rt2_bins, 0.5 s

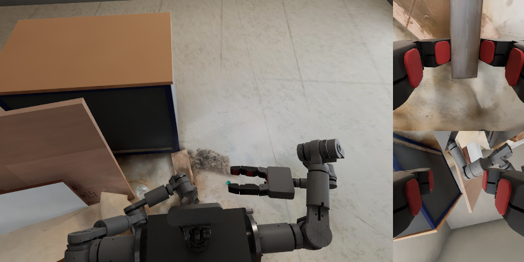R 312 -201 485, 20 96 -17, -86 26 43, 106. L 366 49 40, 5 -4 -100, -65 -76 0, 26. Camera -98 4 1619, 53 -3 -85, -7 -100 -1

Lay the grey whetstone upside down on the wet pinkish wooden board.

0 128 128 128 128 128 128 0 130 129 146 128 128 128 216
